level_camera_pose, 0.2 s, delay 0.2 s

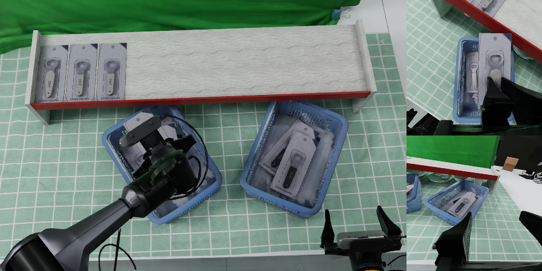R 317 884 151, 2 39 92, 99 -16 4, 100. L -96 883 291, -21 87 44, 82 -8 56, 20. Camera 1024, 0 94 35, 100 0 0
R579721288502539592599484504100 L476721323479587544582492556020

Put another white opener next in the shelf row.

L476714323479582553584487553015
